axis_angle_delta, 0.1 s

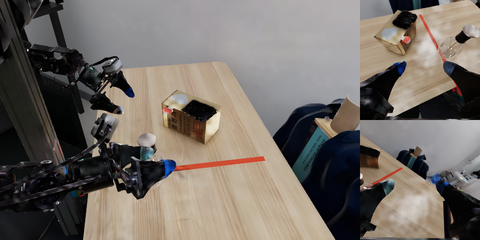R 292 -202 260, 95 28 -14, 32 -83 47, 94. L 220 140 155, 74 -31 -60, -36 -93 4, 87. Camera 270 -573 646, 12 77 -62, 99 -15 0

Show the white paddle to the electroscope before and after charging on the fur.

left position: 2.3 -0.3 0.0; rotation: -0.06 0.22 0.97 9.8; gripper: 8.0
